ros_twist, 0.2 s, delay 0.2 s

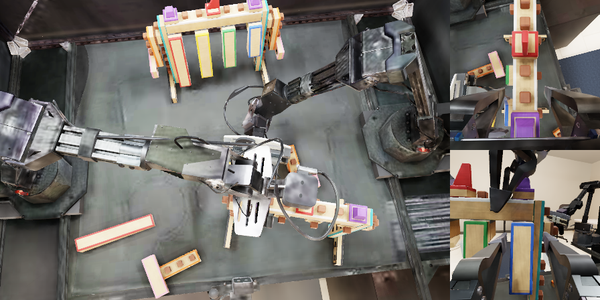R -114 -38 200, -93 26 26, 28 96 4, 48. L -163 -66 248, -13 -47 -87, -97 26 0, 55. Camera -273 25 910, 32 -2 -95, -11 -99 -1

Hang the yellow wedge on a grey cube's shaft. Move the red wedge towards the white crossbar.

right_twist: {linear: {x: 0.010, y: 0.003, z: -0.002}, angular: {x: 0.00, y: 0.00, z: 0.00}}
right_gripper: {position: 0.049}
left_twist: {linear: {x: 0.003, y: -0.001, z: -0.002}, angular: {x: 0.00, y: 0.00, z: 0.00}}
left_gripper: {position: 0.064}
